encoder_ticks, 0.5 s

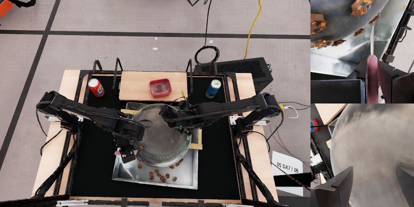R joints 11 94 85 -53 20 121, -17 -55 206, 26 51 -82, -35 -74 -57, 50. L joints -16 98 88 -64 21 -41, -162 119 182, -42 -16 -89, -82 -34 45, 10. Camera -294 -9 1026, 40 2 -91, 3 -100 -1
2169,3117,3015,1449,2280,3430,50,1870,3161,3047,1324,2290,1576,10

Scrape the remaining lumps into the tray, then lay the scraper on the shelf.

2168,3124,3020,1441,2276,3430,50,2028,3248,3111,1201,2487,1718,0
